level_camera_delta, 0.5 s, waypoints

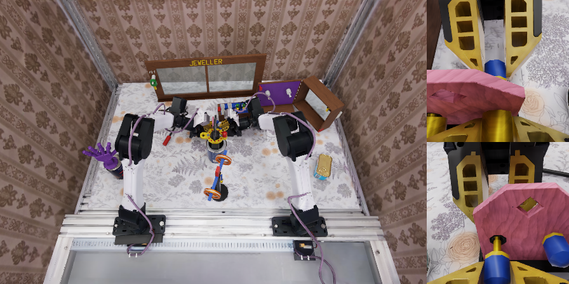R 1 899 593, -94 34 -3, -2 1 100, 15. L -52 901 591, 87 49 1, 0 1 -100, 18. Camera 947, -3 86 50, 100 4 0

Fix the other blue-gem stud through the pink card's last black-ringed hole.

R491501501501500499485 L500500500500500500482
